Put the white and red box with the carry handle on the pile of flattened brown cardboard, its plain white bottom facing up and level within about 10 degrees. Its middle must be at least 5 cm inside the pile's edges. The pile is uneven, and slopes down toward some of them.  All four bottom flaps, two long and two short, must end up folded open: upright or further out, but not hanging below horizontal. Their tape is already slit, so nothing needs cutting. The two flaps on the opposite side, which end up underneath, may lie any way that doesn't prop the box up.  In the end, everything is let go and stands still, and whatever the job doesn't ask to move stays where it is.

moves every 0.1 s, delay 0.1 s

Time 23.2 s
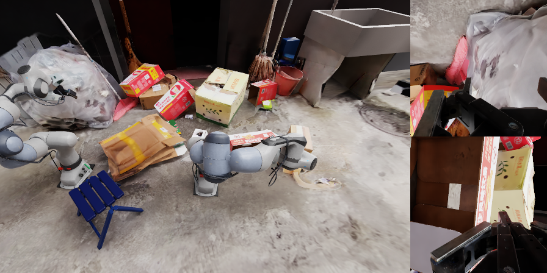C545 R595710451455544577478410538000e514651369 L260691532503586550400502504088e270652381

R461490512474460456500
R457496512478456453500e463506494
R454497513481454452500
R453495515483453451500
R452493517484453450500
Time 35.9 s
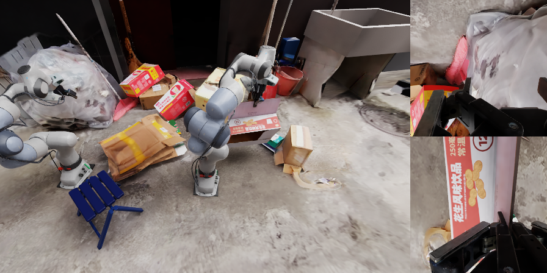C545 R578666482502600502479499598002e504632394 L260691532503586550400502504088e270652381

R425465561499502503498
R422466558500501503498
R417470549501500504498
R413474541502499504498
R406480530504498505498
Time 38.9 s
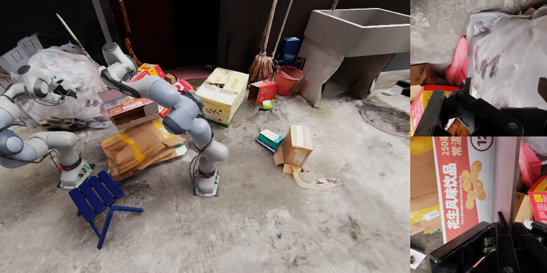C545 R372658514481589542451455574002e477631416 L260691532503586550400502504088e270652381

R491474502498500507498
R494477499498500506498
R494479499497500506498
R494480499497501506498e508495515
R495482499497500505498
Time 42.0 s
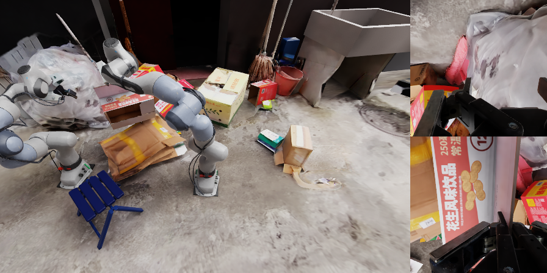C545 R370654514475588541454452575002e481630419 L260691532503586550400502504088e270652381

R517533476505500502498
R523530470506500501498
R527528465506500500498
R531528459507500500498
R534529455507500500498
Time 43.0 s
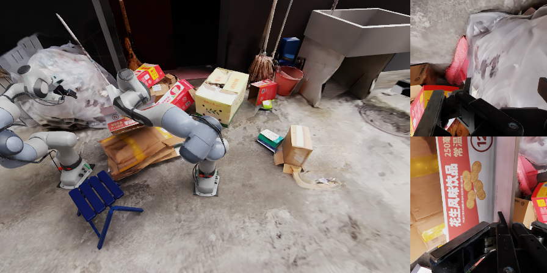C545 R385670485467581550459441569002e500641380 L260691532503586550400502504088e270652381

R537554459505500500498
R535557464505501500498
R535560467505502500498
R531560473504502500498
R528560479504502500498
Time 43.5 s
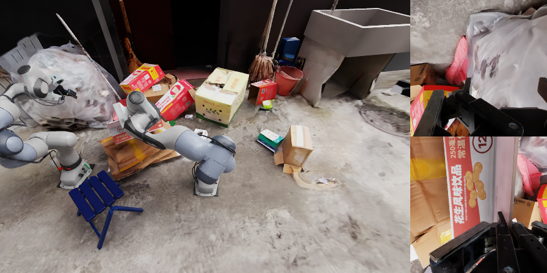C545 R396685466463576554460435564002e516656365 L260691532503586550400502504088e270652381

R525559485504503499498
R523558489504503499498
R521554491504503499498
R520550492504503499498
R518541494503502499498
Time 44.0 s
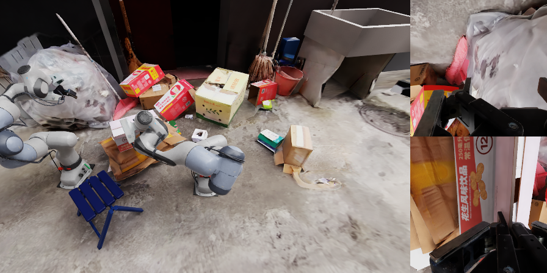C545 R401699459462573556462432562002e526665360 L260691532503586550400502504088e270652381

R516534496503502499498e512527490
R513525500503502499498e506522491
R510518503503502498498
R509513505502502498522
R508512505501502498522
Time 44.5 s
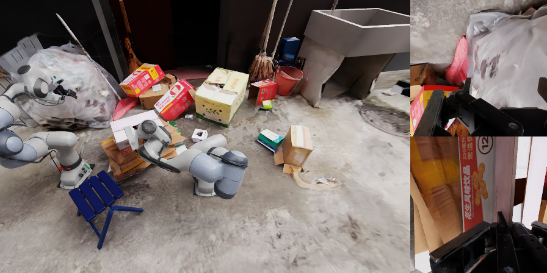C545 R404706456461572558463430561002e531671359 L260691532503586550400502504088e270652381

R507513505501502498522
R506513504501502498510
R505511503
R503507502
R502503501
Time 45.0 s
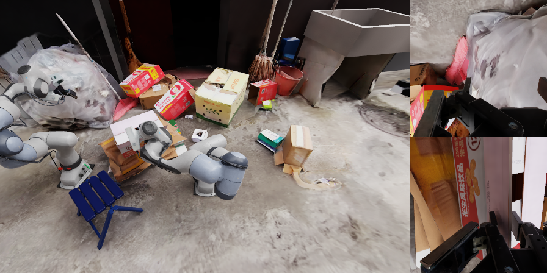C545 R405709457463572559463431562024e531672358 L260691532503586550400502504088e270652381

hold
hold
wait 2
R501496496
R503492492
R509481482
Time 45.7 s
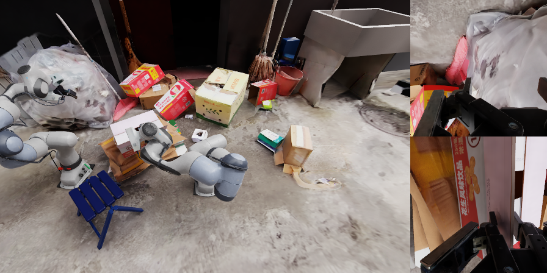C545 R406709457463571560463430561024e531674357 L260691532503586550400502504088e270652381

R515470473
R518462466
R520459465
R514464477
R508469491
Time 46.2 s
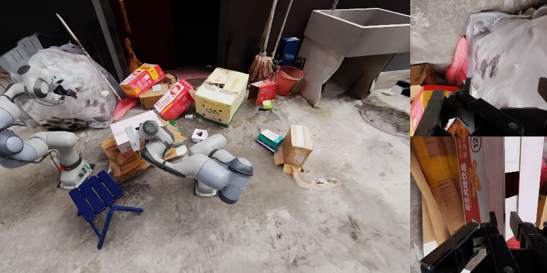C545 R410700449462572559463430562024e537680357 L260691532503586550400502504088e270652381

R497474513498500496500
R487476529494501493500
R476484545487500488500
R466492556480499484500
R459508563479498484476
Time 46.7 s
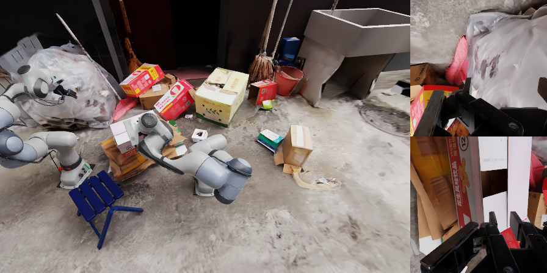C545 R409691453465573558463432564024e531677357 L260691532503586550400502504088e270652381

R456521566479498487476
R458532561484497491477
R460538554490496494491
R467533538495495496500
R475524526497495497500
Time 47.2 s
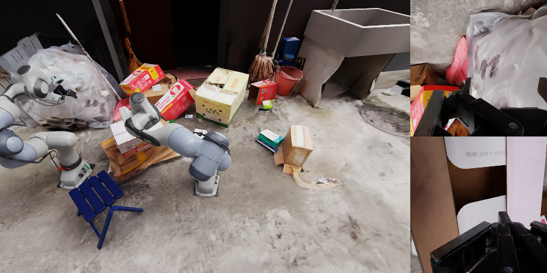C545 R398701476474586544458449575000e506650369 L260691532503586550400502504088e270652381

R483511513499496498500
R488501507500496498500
R491497504500496498500
R492496504500496498500
R493497504500497498500
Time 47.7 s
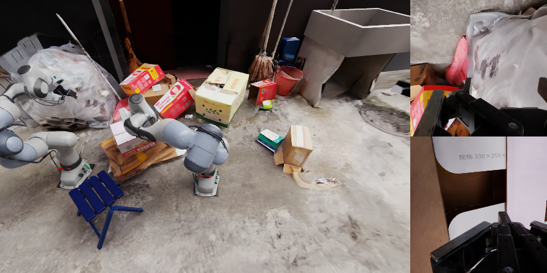C545 R394706480474587543457450575000e501645374 L260691532503586550400502504088e270652381

R494498505499497498500
R494499504499497499500
R495500504
R497500503
R499500502
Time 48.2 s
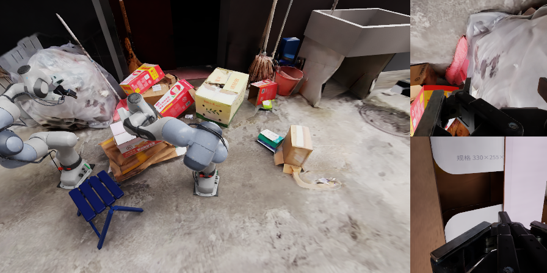C545 R392705481475587542454451574000e500644376 L260691532503586550400502504088e270652381

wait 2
R501499498
R501499498
R502499498
R502499498
R502499498
R502499499
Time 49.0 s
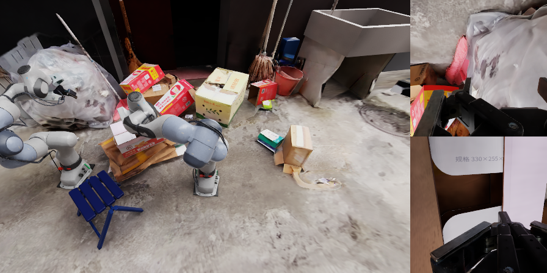C545 R392705481474588541454452574000e500642378 L260691532503586550400502504088e270652381

R502499499
R503499500
R503499500
R503500500
R503500500
R503501500
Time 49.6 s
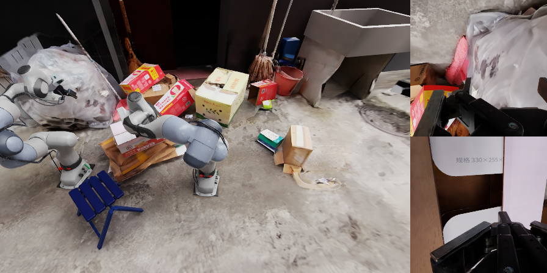C545 R391705481474587541453451574000e500642378 L260691532503586550400502504088e270652381

R503502500
R503502500
R502502500
hold
hold
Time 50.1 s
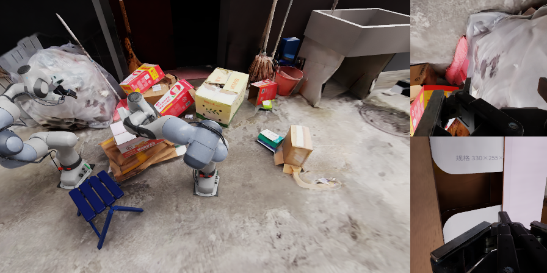C545 R392705481474587542454451574000e500643377 L260691532503586550400502504088e270652381

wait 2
R496507501501501501500
R493514503502500501500
R484532508505500502500
R476547512508500503500
R471557519507500504500
R469560522505500504500
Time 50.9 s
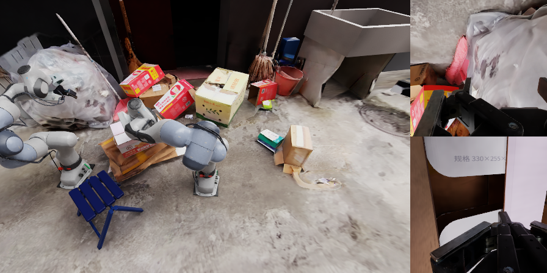C545 R390713483474583549453445569000e497644377 L260691532503586550400502504088e270652381

R470553525500500504500
R471544525497500504500
R473530522495499504500
R471517517494499505500
R471498510494498505500
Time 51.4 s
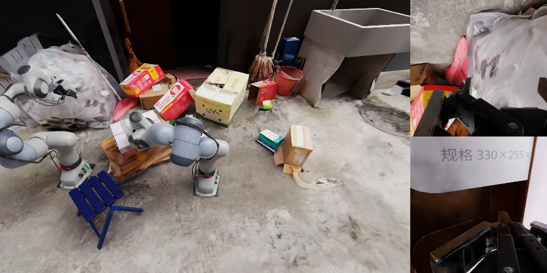C545 R385732494475580555454440566000e482643383 L260691532503586550400502504088e270652381

R472484505495498505500
R474468502496497504500
R477457502496497503500
R476446507496497502500
R476439512497497501500
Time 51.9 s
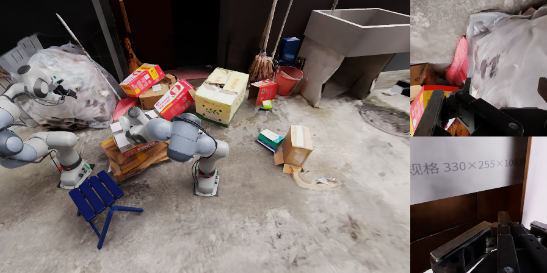C545 R380725497473580554457440568000e479642387 L260691532503586550400502504088e270652381

R472439521497497501500
R469441529498497500500
R463450541498497500500
R458458551497497500500
R453472558496497501500
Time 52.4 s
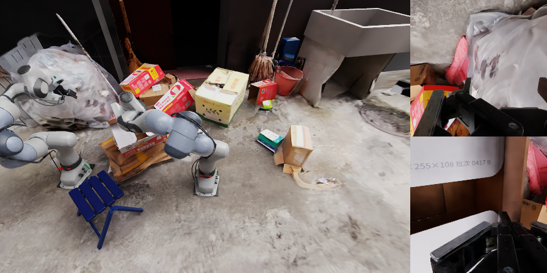C545 R373705505474579555456440567000e477640392 L260691532503586550400502504088e270652381

R450481562495497502500
R454488555494496503500
R459490547494496504500
R476493520490495505500e495492542
R489496496486494506500e514484531
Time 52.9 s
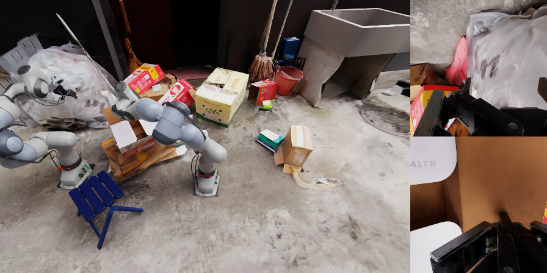C545 R361706527476582552455443569000e465639410 L260691532503586550400502504088e270652381

R506503466477491509500
R517510445470489512500
R528519432463488514500
R535528424458487515500
R534535425457487514500
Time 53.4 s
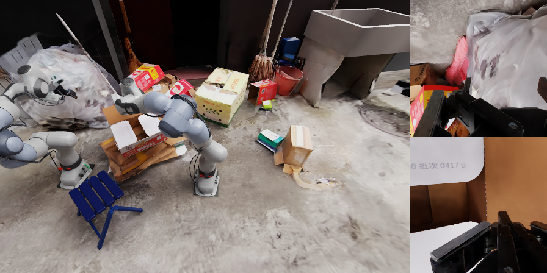C545 R369709515469590531454457578000e473634415 L260691532503586550400502504088e270652381

R531538430459488513500
R520529448470491510500
R512518464479494508500
R501506479488497506500
R495500489493498505500
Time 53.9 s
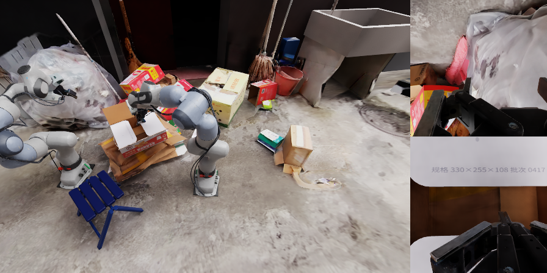C545 R382722494459591489448487584000e488627420 L260691532503586550400502504088e270652381

R493496495496498505500
R492495498497498504500
R493495499497499504500
R493495499498499504500
R494496500498499504500
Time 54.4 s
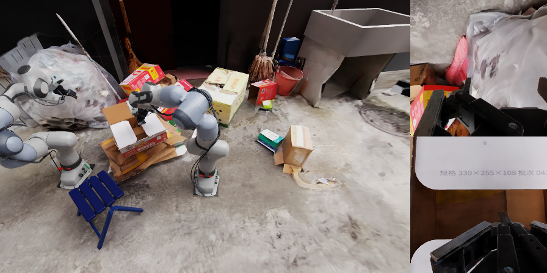C545 R382722492458590486447489584000e488627420 L260691532503586550400502504088e270652381

R495497500498499503500
R496498500
R496499500
R496499500
R496498500
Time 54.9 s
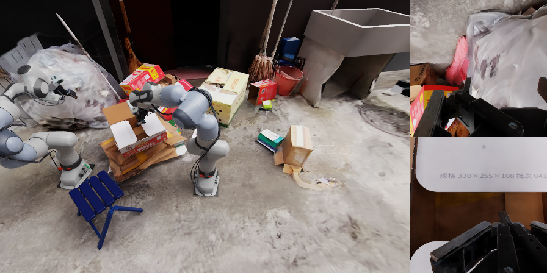C545 R381722492456588485447488584000e488627420 L260691532503586550400502504088e270652381

R497498500
R498499501
hold
hold
hold
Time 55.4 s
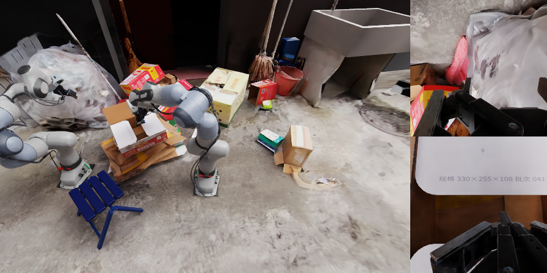C545 R380721492455588483447489584000e489627422 L260691532503586550400502504088e270652381

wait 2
R499504499
R497508498
R491519494
R485529491
R483535489501502499500
R484538489500503498500
R486527491500503498500
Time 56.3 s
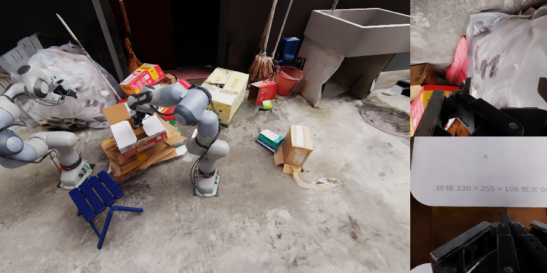C545 R375727489454587484446487583000e488627426 L260691532503586550400502504088e270652381

R488515493500503498500
R490496495
R491481494
R489464491
R488452486501502498500
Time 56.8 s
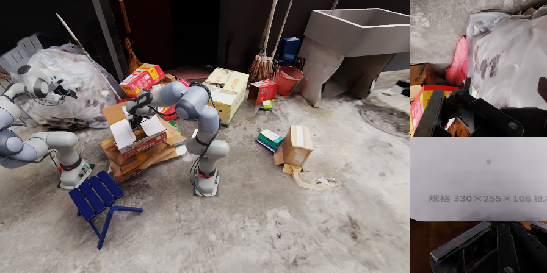C545 R370728485454587482446489584000e489627432 L260691532503586550400502504088e270652381

R483445481502503497500
R479443476503504497500
R470449470504504497500
R464456467503504497500
R456471465503503496500e498500524
